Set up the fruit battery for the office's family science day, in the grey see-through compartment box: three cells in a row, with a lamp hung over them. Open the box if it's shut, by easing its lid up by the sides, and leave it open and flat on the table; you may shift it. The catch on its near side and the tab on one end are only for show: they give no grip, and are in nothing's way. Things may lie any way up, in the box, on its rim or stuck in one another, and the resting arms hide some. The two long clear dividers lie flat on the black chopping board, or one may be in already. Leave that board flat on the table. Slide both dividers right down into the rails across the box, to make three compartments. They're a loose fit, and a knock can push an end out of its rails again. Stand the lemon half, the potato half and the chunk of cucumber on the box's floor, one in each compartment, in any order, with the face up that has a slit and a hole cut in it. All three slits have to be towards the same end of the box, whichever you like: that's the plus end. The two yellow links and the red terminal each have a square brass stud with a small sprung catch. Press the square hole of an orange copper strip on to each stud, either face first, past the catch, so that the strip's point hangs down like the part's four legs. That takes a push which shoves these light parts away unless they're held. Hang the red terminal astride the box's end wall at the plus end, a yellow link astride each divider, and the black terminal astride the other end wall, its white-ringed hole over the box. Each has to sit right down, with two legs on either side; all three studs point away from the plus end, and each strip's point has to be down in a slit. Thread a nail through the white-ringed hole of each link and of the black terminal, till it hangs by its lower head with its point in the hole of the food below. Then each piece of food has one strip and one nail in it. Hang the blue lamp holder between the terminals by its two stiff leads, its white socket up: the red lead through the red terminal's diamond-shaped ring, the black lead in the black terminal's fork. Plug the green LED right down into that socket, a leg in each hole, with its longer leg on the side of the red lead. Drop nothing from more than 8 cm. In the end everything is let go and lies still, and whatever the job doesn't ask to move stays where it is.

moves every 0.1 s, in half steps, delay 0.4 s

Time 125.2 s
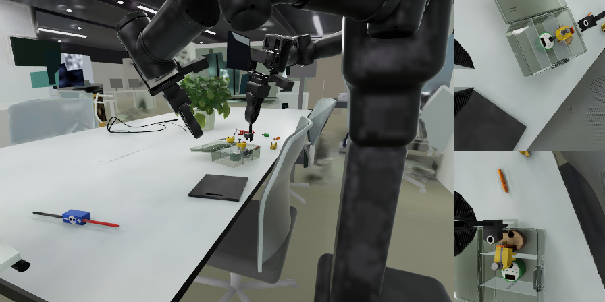C515 R522537495480596518433500426006e586469553 L479538438539587531541513410021e508463361

R500508500
R500510500e494482499
R499512502e492478498
R500510504
R500506500
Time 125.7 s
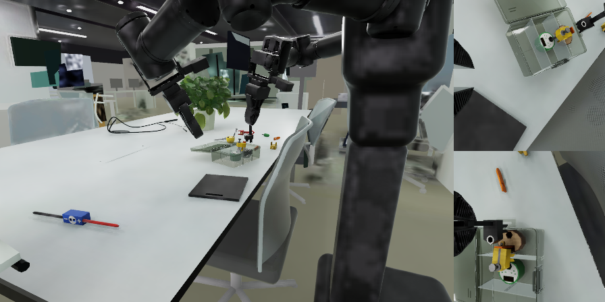C515 R522539495480596518433500426006e586470553 L479538438539587531541513410021e508463361

R500508500
R499510502
R499514502
R499508502e495488497
